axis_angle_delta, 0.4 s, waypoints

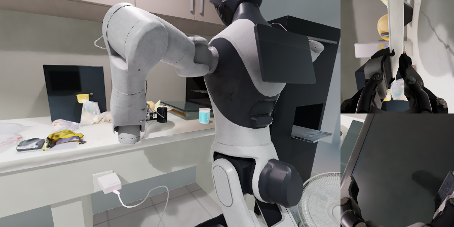R 459 -348 407, 79 20 -58, 25 -97 0, 120. L 246 352 99, 87 -50 -3, -3 1 -100, 7. Camera -527 583 279, 88 -42 -22, -43 -90 0

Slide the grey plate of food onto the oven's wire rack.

left position: 11.2 -8.5 5.4; rotation: 0.03 0.01 -1.00 15.3; gripper: 0.0
